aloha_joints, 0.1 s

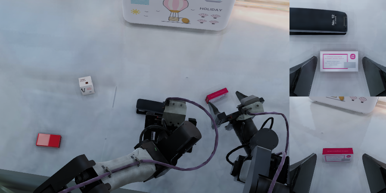R joints -11 132 51 83 -42 0, 508 -211 59, 86 52 2, 52 -86 2, 87. L joints -45 120 72 -1 -33 -33, 398 -62 20, 77 -1 -64, 0 -100 1, 85. Camera 47 -45 1033, 41 7 -91, 16 -99 0
[-0.789, 2.100, 1.263, -0.025, -0.574, -0.574, 0.98, -0.194, 2.311, 0.892, 1.451, -0.732, 0.004, 1.00]

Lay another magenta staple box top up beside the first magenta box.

[-0.804, 1.944, 1.193, -0.020, -0.569, -0.576, 0.98, -0.171, 2.412, 0.975, 1.443, -0.727, 0.008, 1.00]
